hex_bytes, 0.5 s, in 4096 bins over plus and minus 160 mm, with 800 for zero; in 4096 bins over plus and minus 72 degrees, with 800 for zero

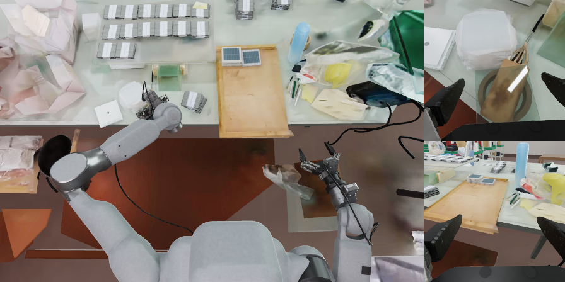R 362 1016 359, -24 29 93, 97 -2 26, 100. L -287 1120 585, -41 76 51, 79 1 61, 100. Camera 1182, -1 94 35, 100 1 0

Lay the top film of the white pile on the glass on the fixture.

800800800800800800000B0B744AD87E2758811000
